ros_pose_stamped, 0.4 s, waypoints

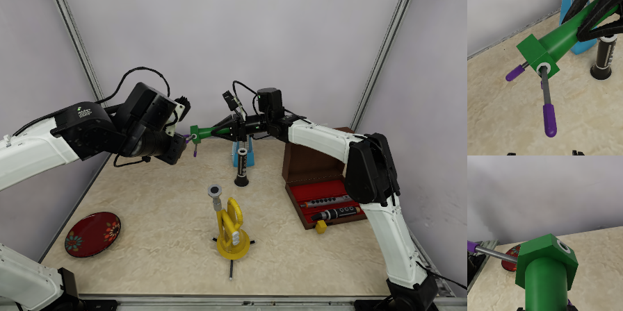R 411 62 274, -12 99 -12, 97 9 -23, 26. L 291 152 315, 77 -20 -61, -40 -89 -21, 31. Camera -170 7 659, 77 0 -64, 0 -100 0
right_pose: {position: {x: 0.4105, y: 0.0620, z: 0.2742}, orientation: {x: -0.556, y: -0.499, z: -0.378, w: 0.546}}
right_gripper: {position: 0.0263}
left_pose: {position: {x: 0.2906, y: 0.1518, z: 0.3155}, orientation: {x: -0.866, y: 0.231, z: -0.444, w: 0.005}}
left_gripper: {position: 0.0311}

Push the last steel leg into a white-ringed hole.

right_pose: {position: {x: 0.4110, y: 0.0628, z: 0.2746}, orientation: {x: -0.401, y: -0.631, z: -0.513, w: 0.421}}
right_gripper: {position: 0.0158}
left_pose: {position: {x: 0.3365, y: 0.1958, z: 0.2986}, orientation: {x: -0.799, y: 0.333, z: -0.473, w: -0.163}}
left_gripper: {position: 0.0363}
